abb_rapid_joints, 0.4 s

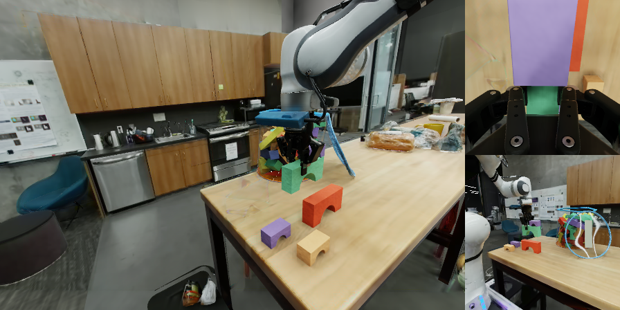R joints 1 -15 9 -136 0 123 100, 460 85 155, 1 -2 -100, -100 0 -1, 35. Camera 149 499 364, 81 -51 -29, -55 -83 -9
MoveAbsJ [1.1,-14.6,9.2,-135.6,0.1,123.3,99.8], vmax, fine, tool0;
g_MoveTo 35.2;

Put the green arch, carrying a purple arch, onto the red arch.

MoveAbsJ [0.4,-22.3,6.3,-145.6,1.8,125.3,95.0], vmax, fine, tool0;
g_MoveTo 0.0;
